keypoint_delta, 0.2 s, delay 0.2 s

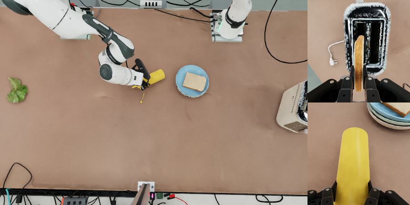R -43 1011 473, 47 84 27, 47 2 -88, 52. L 843 724 295, 0 100 0, -90 0 45, 16. Camera 1051, 0 95 32, 100 0 0

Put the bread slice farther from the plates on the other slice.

R511510490526497465488494537 L499504500503501499495501503
